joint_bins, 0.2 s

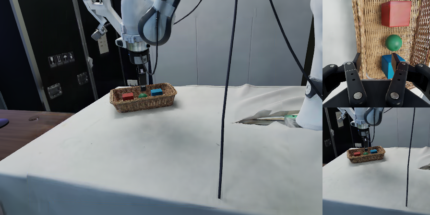R joints 5 25 -15 -119 -16 152 -22, 617 -133 112, 13 -26 -96, 43 -86 29, 55. Camera 273 653 350, 30 -88 -38, -95 -29 -9

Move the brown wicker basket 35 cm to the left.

141 125 120 120 115 133 145 162
